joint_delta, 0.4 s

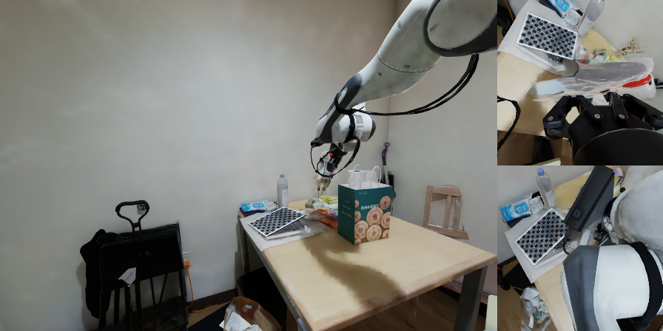R joints 41 20 -71 -119 28 153 125, 597 -333 352, 38 -33 -87, 10 -92 39, 52. Camera 168 479 520, 80 -58 -15, -59 -81 -4

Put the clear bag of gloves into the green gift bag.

R577454373471502464627460
